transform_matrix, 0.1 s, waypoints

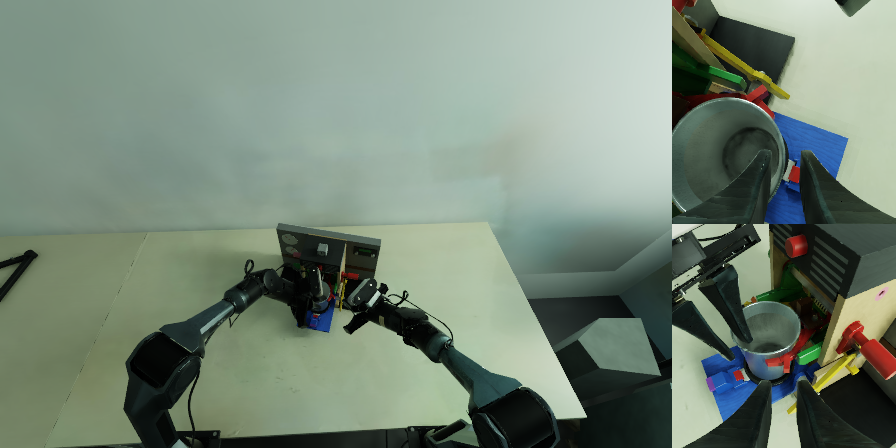R 326 -98 178, 58 61 -55, 73 -68 2, 15. L 343 -3 130, 14 -55 -82, -99 -12 -9, 20. Camera -54 -41 936, 66 -3 -75, -3 -100 1
right matrix: 0.362 0.732 0.578 0.326 0.409 -0.682 0.607 -0.098 0.838 0.017 -0.545 0.178; gripper: 0.015
left matrix: 0.044 -0.989 0.142 0.343 -0.829 -0.116 -0.547 -0.003 0.557 -0.093 -0.825 0.130; gripper: 0.020

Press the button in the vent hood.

right matrix: 0.374 0.723 0.581 0.323 0.414 -0.691 0.593 -0.106 0.830 0.019 -0.558 0.176; gripper: 0.016
left matrix: 0.039 -0.987 0.156 0.341 -0.822 -0.120 -0.557 0.013 0.568 -0.107 -0.816 0.171
